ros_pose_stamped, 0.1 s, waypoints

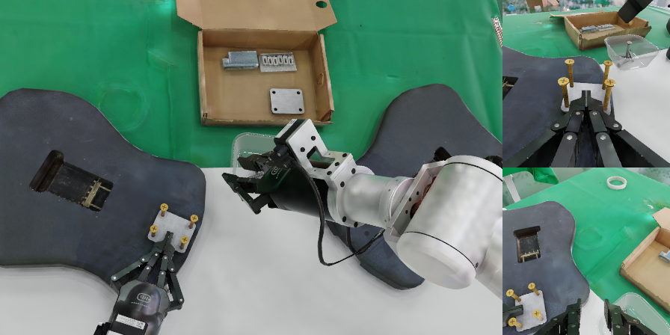R 415 60 136, 42 43 -80, 71 -71 0, 31. L 326 169 62, 88 -34 -34, -36 -93 0, 0. Camera 136 198 885, 35 -19 -92, -8 -98 18
right_pose: {position: {x: 0.4148, y: 0.0601, z: 0.1360}, orientation: {x: -0.876, y: -0.363, z: -0.293, w: 0.123}}
right_gripper: {position: 0.0310}
left_pose: {position: {x: 0.3258, y: 0.1689, z: 0.0621}, orientation: {x: 0.805, y: -0.150, z: 0.565, w: 0.104}}
left_gripper: {position: 0.0000}

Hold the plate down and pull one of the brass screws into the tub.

right_pose: {position: {x: 0.3578, y: 0.1001, z: 0.1274}, orientation: {x: -0.816, y: -0.483, z: -0.274, w: 0.159}}
right_gripper: {position: 0.0303}
left_pose: {position: {x: 0.3251, y: 0.1700, z: 0.0581}, orientation: {x: 0.806, y: -0.146, z: 0.565, w: 0.103}}
